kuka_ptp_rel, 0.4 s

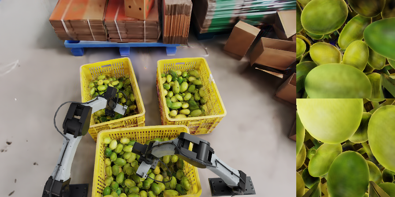R joints 67 142 86 -29 -7 -84, 147 8 71, -9 12 -99, 47 88 6, 52. L joints -20 152 108 -25 0 92, 525 210 93, 34 -12 -93, -87 35 -36, 82. Camera -94 27 1163, 54 -4 -84, -4 -100 2

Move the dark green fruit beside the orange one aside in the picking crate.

R: PTP_REL {A1 -0.39, A2 -3.69, A3 -0.54, A4 -3.19, A5 -0.04, A6 -0.37}
R: GRIP(50.7)
L: GRIP(82.4)
